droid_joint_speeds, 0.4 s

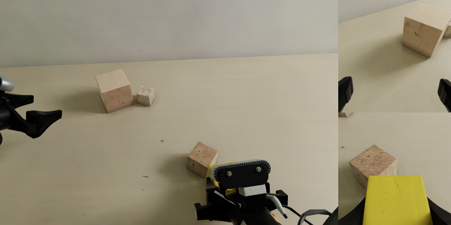R joints 74 118 -15 61 -57 9, 222 -129 43, 81 12 -58, 14 -99 -1, 59. L joints 22 115 -38 64 -50 -19, 400 296 90, 75 -45 -49, -52 -86 0, 99. Camera 12 -21 482, 68 1 -73, -1 -100 -2

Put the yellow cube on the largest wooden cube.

[-0.65, -1.29, 0.16, -0.65, 0.85, -0.94, 0.82, 0.00, 0.00, 0.00, 0.00, 0.00, 0.00, 0.00]
